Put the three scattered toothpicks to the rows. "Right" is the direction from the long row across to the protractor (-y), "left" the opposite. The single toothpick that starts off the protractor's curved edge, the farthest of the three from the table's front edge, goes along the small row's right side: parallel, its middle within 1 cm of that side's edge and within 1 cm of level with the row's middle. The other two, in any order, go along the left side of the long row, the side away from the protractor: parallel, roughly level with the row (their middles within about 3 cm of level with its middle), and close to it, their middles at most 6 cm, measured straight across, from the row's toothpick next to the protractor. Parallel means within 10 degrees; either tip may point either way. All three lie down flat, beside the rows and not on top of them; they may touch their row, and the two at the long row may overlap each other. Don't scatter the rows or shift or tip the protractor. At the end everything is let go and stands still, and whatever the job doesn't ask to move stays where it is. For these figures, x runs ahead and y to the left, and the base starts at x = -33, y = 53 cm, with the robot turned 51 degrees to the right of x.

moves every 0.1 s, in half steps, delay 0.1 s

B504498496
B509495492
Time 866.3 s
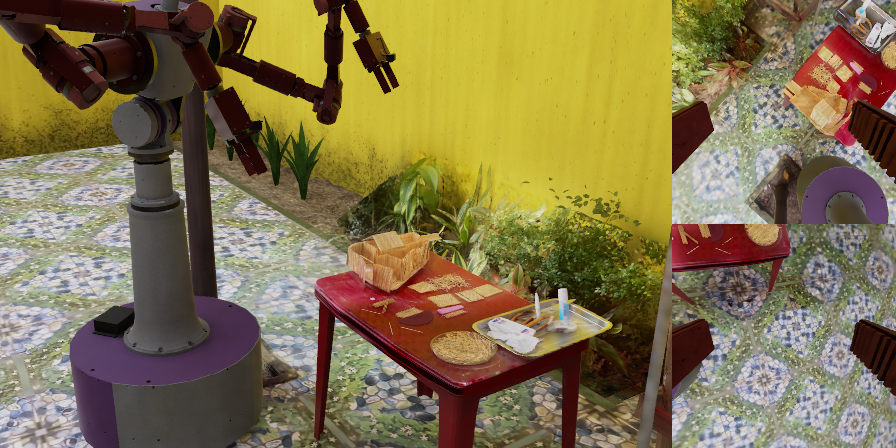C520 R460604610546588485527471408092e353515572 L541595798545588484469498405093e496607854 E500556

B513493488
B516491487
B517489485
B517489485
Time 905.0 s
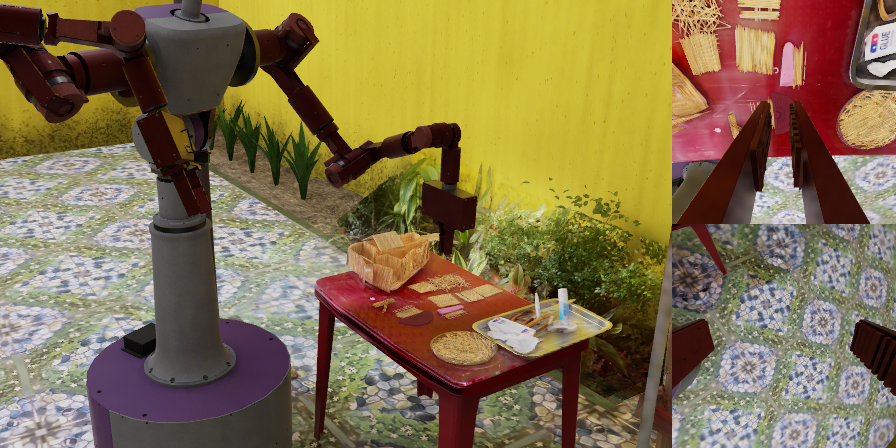C520 R442604550539588473500471404092e328515544 L568680688500600499550500413011e518636756 E500556

hold
hold
hold
hold
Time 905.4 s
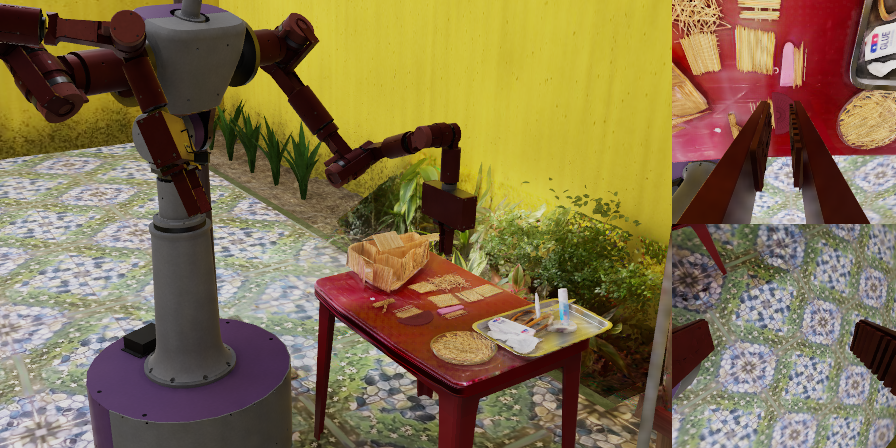C520 R442604550539588473500471404092e328515544 L568680688500600499550500413011e518636756 E500556

hold
hold
hold
hold
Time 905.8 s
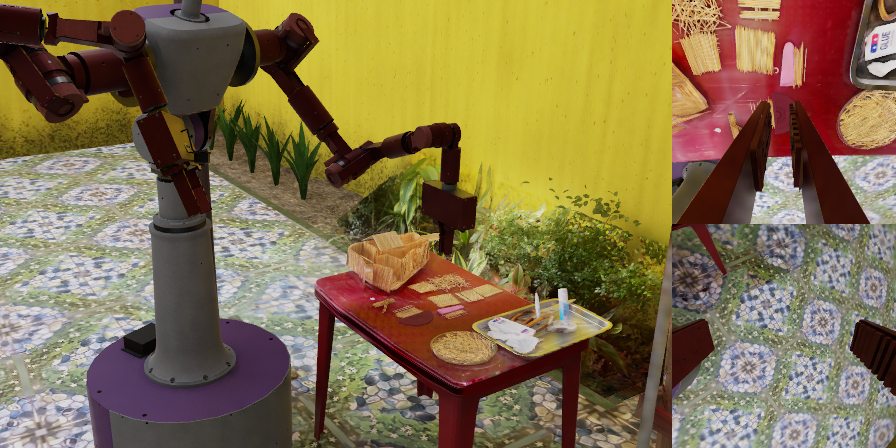C520 R442604550539588473500471404092e328515544 L568680688500600499550500413011e518636756 E500556

hold
hold
hold
hold
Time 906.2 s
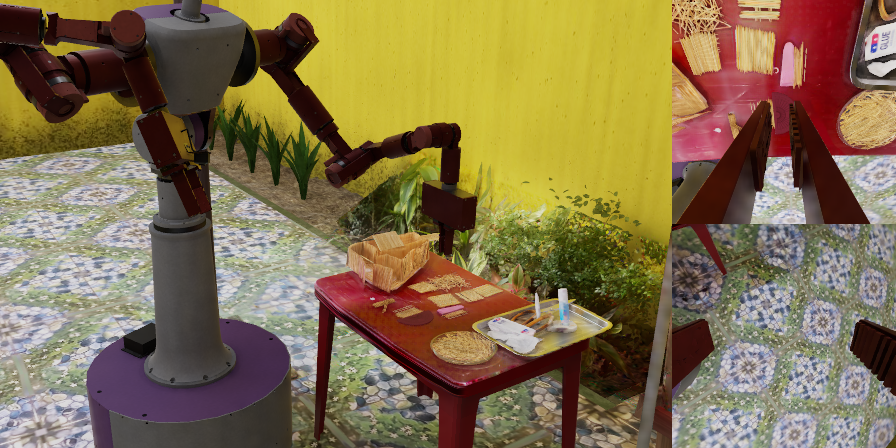C520 R442604550539588473500471404092e328515544 L568680688500600499550500413011e518636756 E500556

done
